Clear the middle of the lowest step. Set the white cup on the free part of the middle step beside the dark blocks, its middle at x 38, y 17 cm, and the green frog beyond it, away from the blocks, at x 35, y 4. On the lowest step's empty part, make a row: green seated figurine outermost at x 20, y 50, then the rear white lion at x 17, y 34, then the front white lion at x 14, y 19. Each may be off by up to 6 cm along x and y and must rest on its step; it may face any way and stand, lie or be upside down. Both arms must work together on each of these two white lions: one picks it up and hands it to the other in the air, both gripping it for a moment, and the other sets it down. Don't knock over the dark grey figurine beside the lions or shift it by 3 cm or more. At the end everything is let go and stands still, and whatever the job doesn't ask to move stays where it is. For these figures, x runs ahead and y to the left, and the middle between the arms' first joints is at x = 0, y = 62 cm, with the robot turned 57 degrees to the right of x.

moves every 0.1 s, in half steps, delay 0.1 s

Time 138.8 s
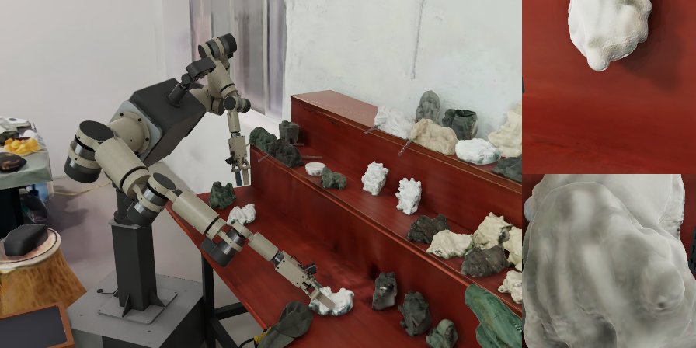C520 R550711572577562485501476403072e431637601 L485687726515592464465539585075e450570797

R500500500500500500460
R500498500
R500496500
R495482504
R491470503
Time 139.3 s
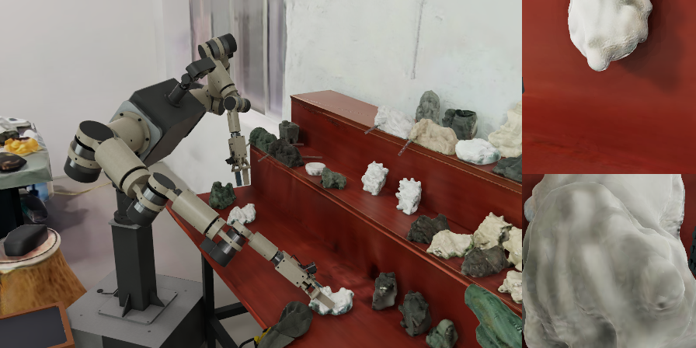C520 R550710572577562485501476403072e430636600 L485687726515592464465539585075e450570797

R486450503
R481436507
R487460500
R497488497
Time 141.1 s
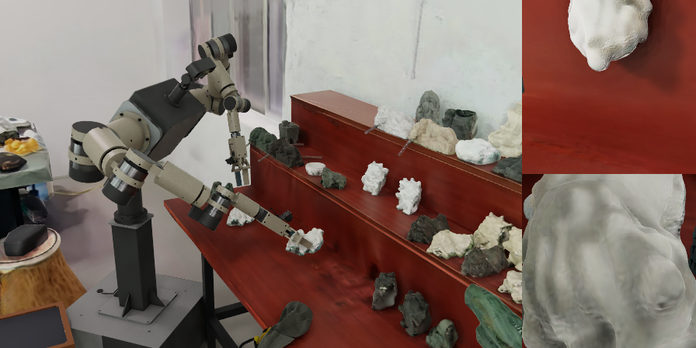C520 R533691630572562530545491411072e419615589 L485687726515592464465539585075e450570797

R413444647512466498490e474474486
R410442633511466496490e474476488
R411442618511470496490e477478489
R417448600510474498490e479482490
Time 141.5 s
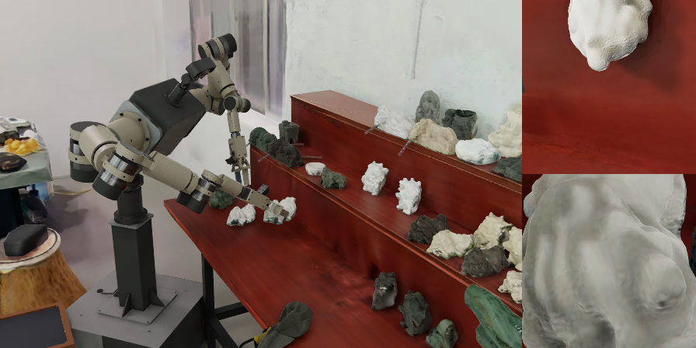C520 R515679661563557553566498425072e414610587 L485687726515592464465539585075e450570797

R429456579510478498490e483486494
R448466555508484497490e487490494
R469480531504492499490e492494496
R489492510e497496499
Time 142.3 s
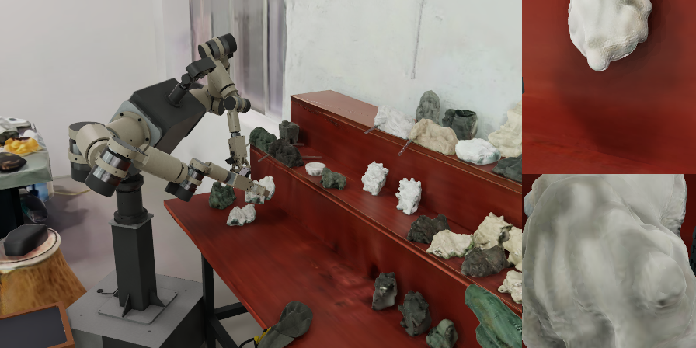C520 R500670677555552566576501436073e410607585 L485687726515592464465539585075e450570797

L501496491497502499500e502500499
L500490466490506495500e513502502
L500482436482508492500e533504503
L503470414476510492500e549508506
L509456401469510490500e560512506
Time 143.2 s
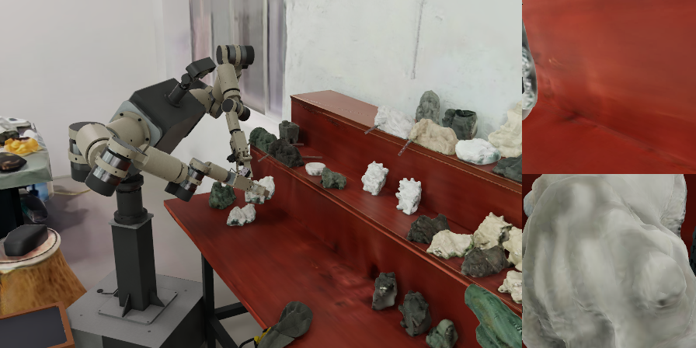C520 R500670677555552566576501436073e410607585 L491670696525571434478571567075e468574800

L548454463481486494500e552528509
L542464476485488495500e539522507
L526480489491492499500e523514504
L509494497e510506503
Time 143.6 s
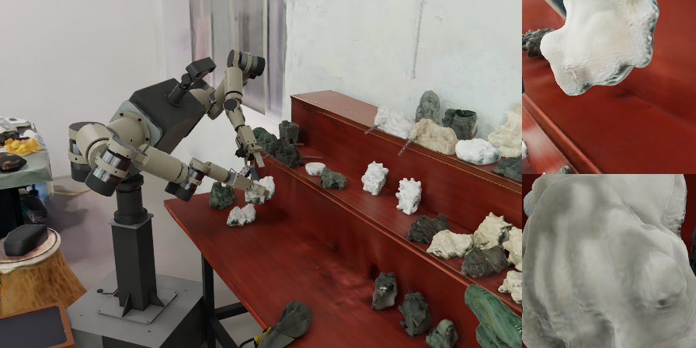C520 R500670677555552566576501436073e410607585 L501661688534559427477580555075e478579801

hold
hold
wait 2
L509512488e495508487
L528534460503500501500e484530457
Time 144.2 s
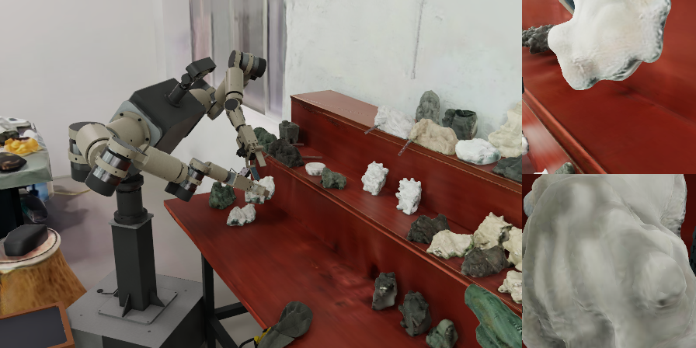C520 R500670677555552566576501436073e410607585 L502661687534559427476581554075e478581800

L535544438505502502500e476546439
L523532447503504501500e478540453
L507512478e491518480
L501502497
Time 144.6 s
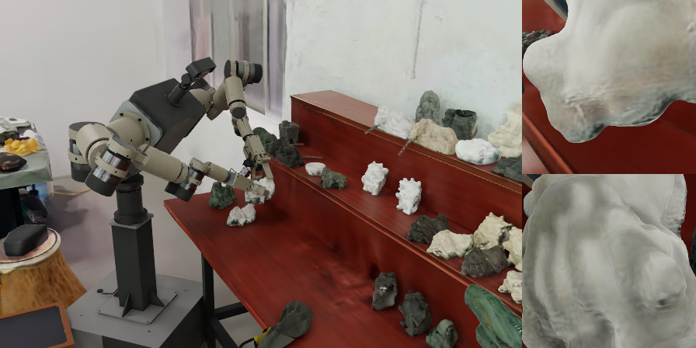C520 R500670677555552566576501436073e410607585 L507667677532561427476579556075e475587791

hold
hold
hold
L500500500499500498460
L500500500500500500460
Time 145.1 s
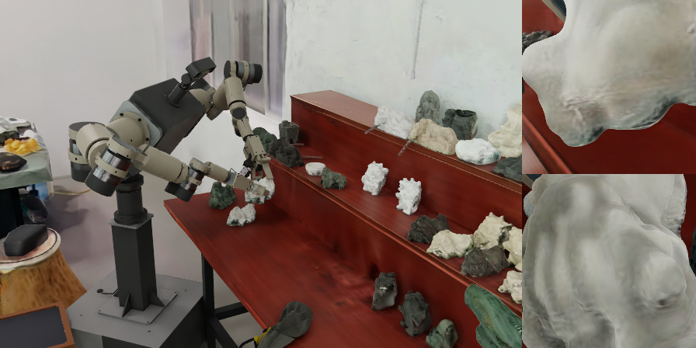C520 R500670677555552566576501436073e410607585 L507667677533561427477580556071e475588791

L500502500501500502460
L502498499499500498460
L500498500499500498460
L499500498500500500460
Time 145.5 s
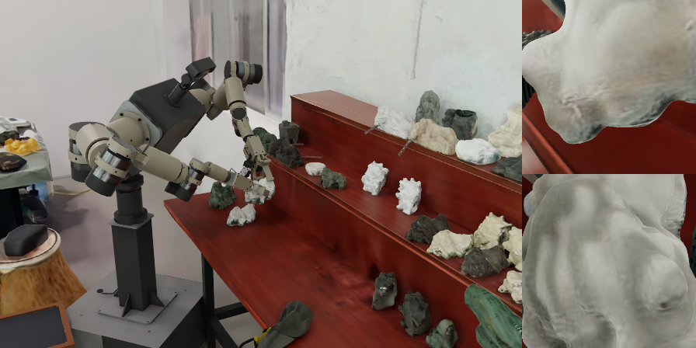C520 R500670677555552566577501436072e410607585 L507668677533561427476580556065e475588791

hold
hold
hold
hold
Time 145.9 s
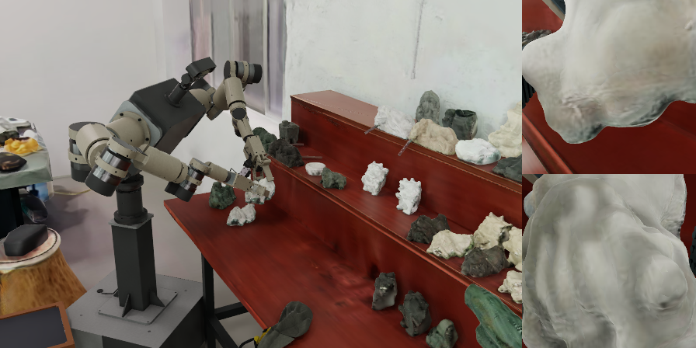C520 R501670676555552565576501435072e410607585 L507668677533561428476579556065e474588791

R500500500500500500514
hold
hold
hold
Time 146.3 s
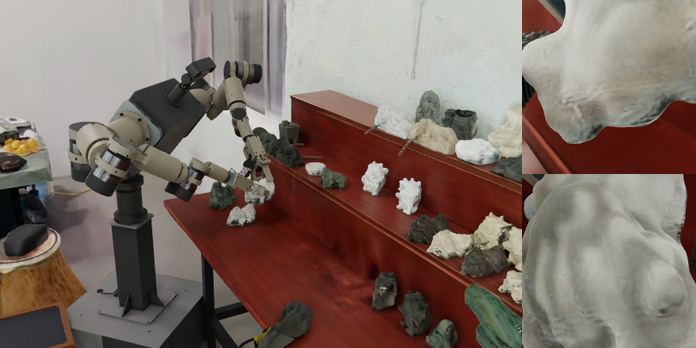C520 R500670677555552566576501436074e410606585 L507668677532561428476579556065e474588791

hold
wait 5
R487486481e479482495
R457456441498498501500e432448482
R435434415e393432475
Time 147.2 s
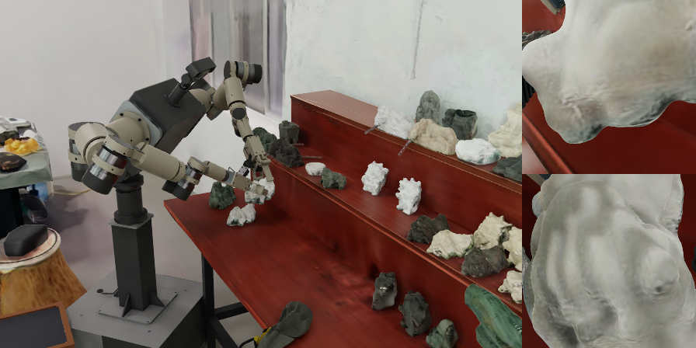C520 R497667673554552566577501436075e406604584 L507668677533561427476579556065e474588791

R445446431499502498500e407452483
R476476468e457480492
R495496493
hold
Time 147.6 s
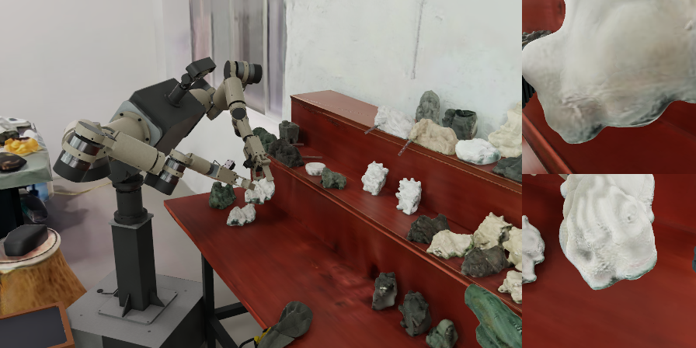C520 R489659663554552566577501436075e392595581 L507668677533561427476579556065e475588791

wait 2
L501506502e509504501
L508522505503500501490e513512500
L515544512508500504490e512522493
L516562515512500504490e516530490
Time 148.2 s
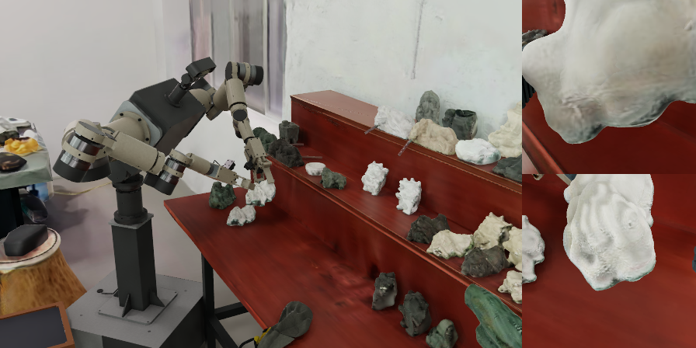C520 R489659663554552566577501436075e392595581 L508671678532562429476578557065e476590791

L516576520513500506490e517536488
L510582522514502508490e517538488
L508580523513502506490e516538490
L502574523511502507490e514536491
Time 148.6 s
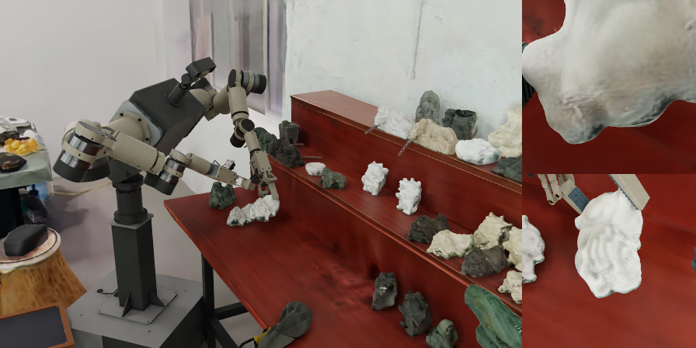C520 R489659663554552566577501436075e392595581 L512687682529570435473571565065e479597788

L499560520508502505490e508528493
L498536511505502502490e502516495
L499514503e501506497
hold
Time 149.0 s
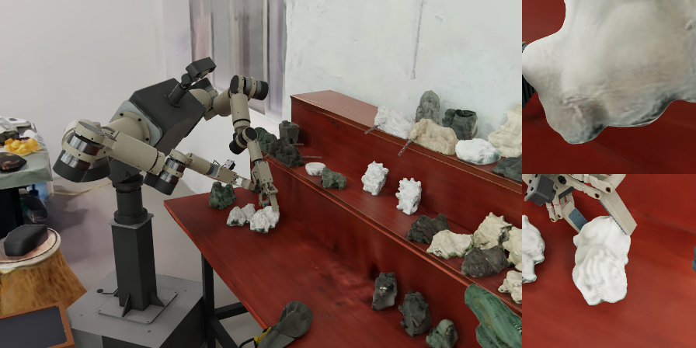C520 R489659663554552566577501436075e392595581 L512697686526574438472567569065e481602787

hold
hold
hold
L502504499e503504501
L502518499e503512497
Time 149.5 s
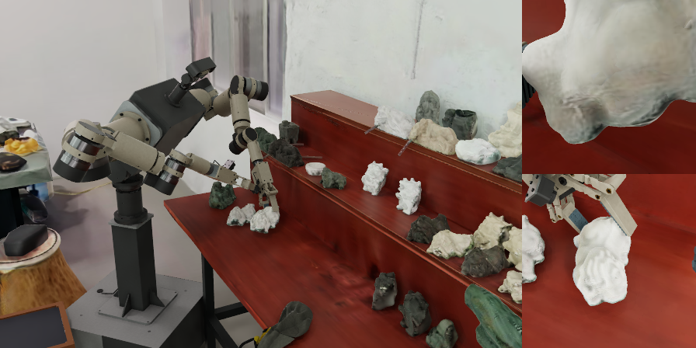C520 R489659663554552566577501436075e392595581 L512698686526574438472567569065e481603787

L500532500e501518491
L499530503e500516494
L499516503e501506497
L500504500
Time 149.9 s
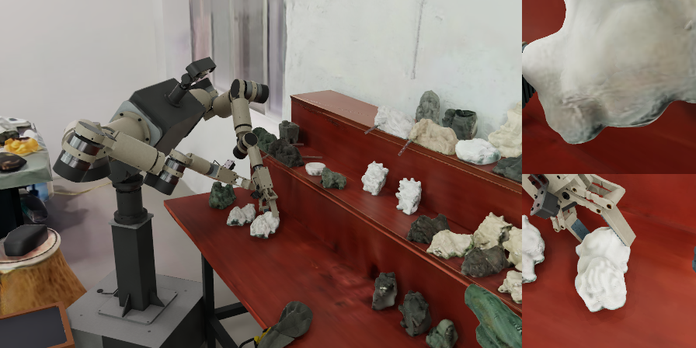C520 R489659663554552566577501436075e392595581 L512703686526574438472567569065e482606786

hold
hold
hold
L501500502500500500514
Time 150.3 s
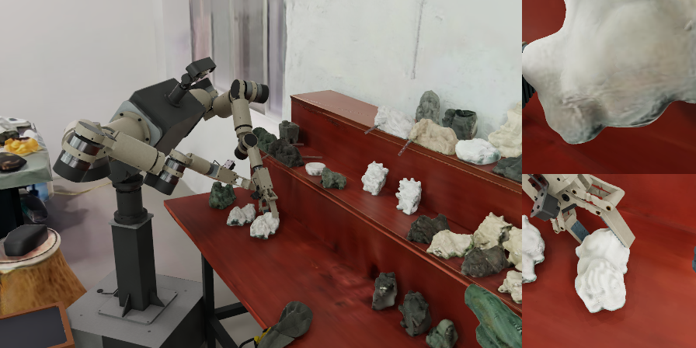C520 R489659663554552566577501436075e392595581 L511703686526574438472567569065e482606786

L500500500500500500511
L500500500501500502510
hold
Le508502504
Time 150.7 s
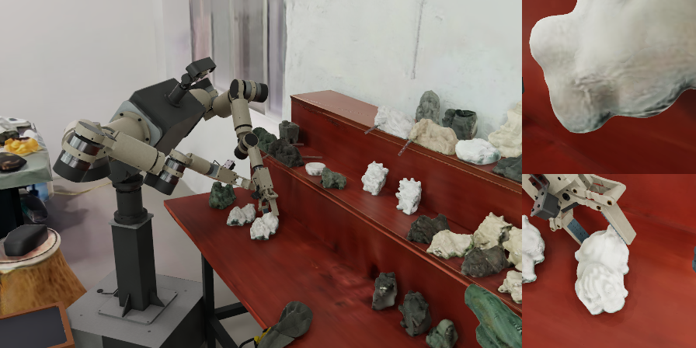C520 R489659663554552566577501436075e392595581 L512703686525574438472567569075e481605786

Le511504507
hold
hold
hold
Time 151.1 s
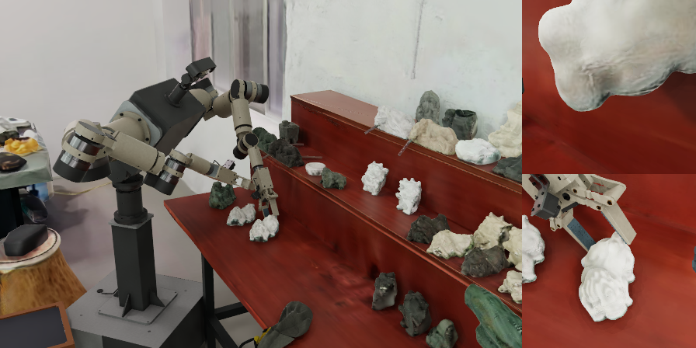C520 R489659663554552566577501436075e392595581 L512703686525574438472567569075e482606786

hold
hold
hold
hold
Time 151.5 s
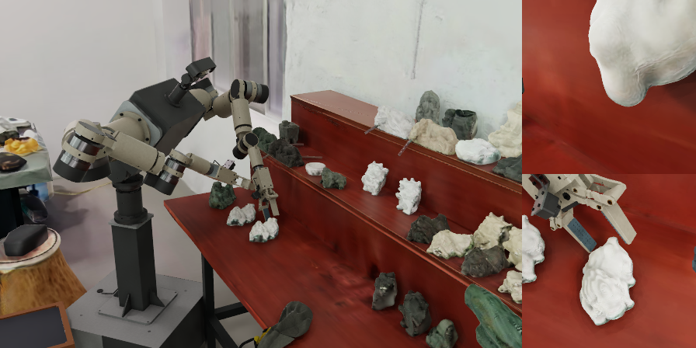C520 R489659663554552566577501436075e392595581 L512703686525575438472567569075e482605787

L495490517501498502500e519490518
L486458550503496503500e550462556
L474418563500500500500e561442584
L475414543495502498500e546454575
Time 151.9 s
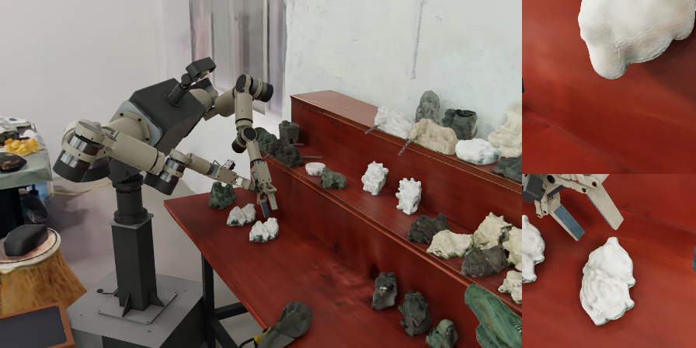C520 R489659663554552566577501436075e392595581 L509697693526576440471565570075e488601793

L489456517e519480534
L497490503
hold
hold
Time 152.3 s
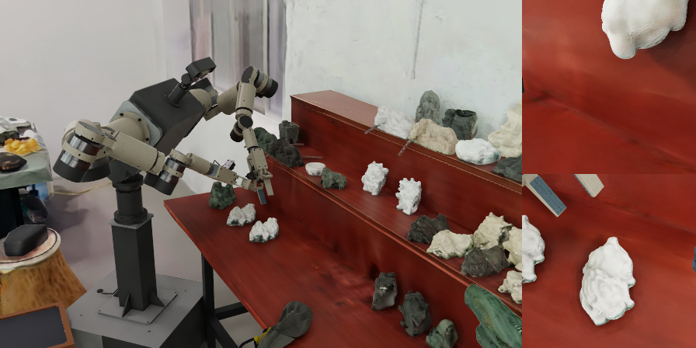C520 R489659663554552566577501436075e392595581 L507688696526574438472567568075e493596801

hold
hold
hold
hold
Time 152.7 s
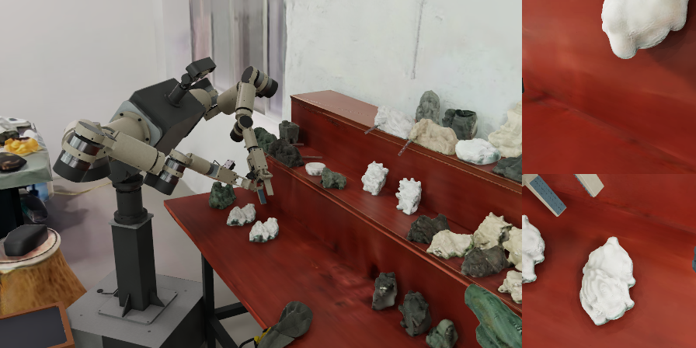C520 R489659663554552566577501436075e392595581 L507688696526574438471567568075e493596801

hold
hold
hold
hold
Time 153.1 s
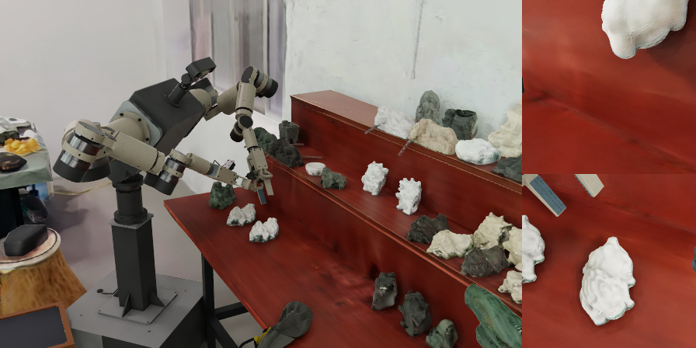C520 R489659663554552566577501436075e392595581 L507688696526574438471567568075e493596801

hold
hold
hold
hold
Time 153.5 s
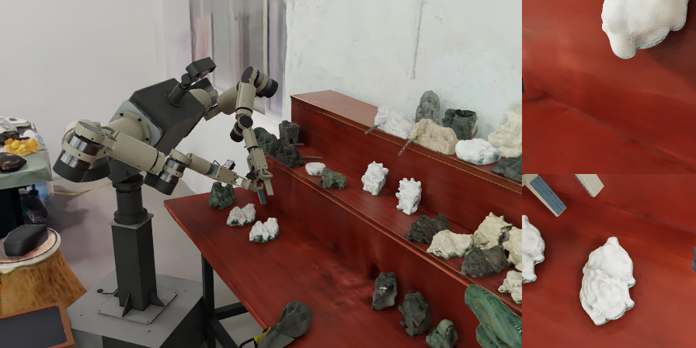C520 R489659663554552566577501436075e392595581 L507688696526574438471567568075e493596801

done
